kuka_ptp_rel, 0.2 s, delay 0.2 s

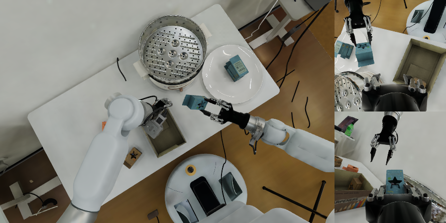R joints -81 39 11 108 4 19 3, 454 -154 215, 81 59 -6, 53 -67 52, 46. L joints -24 -60 62 -81 -5 -23 68, 504 -8 234, -6 -40 -92, -31 88 -36, 68. Camera 406 39 1059, 11 -6 -99, -52 -86 -1

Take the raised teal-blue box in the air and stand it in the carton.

R: GRIP(42.9)
L: PTP_REL {A1 1.89, A2 0.15, A3 -1.70, A4 -1.30, A5 -2.67, A6 3.77, A7 -3.39}
L: GRIP(68.3)
